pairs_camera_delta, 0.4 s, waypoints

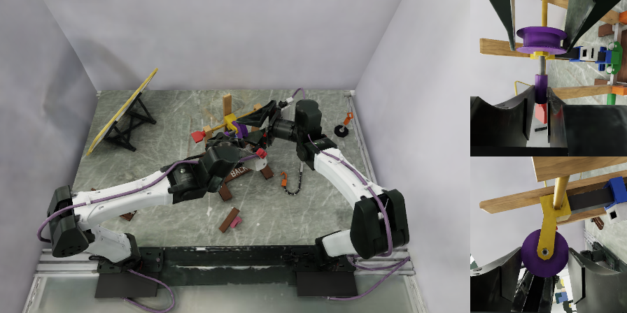R 23 -83 831, -89 -27 36, 10 66 74, 60. L -35 -52 809, 30 -60 74, 24 80 55, 16. Camera 963, 1 -51 -86

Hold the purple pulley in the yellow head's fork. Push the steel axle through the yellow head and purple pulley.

R: position x=+0 y=+0 z=+0 rotation rx=+0.0 ry=-0.1 rz=+0.0 grip=-41 | L: position x=+8 y=-5 z=+2 rotation rx=-0.2 ry=+0.5 rz=-0.1 grip=-16
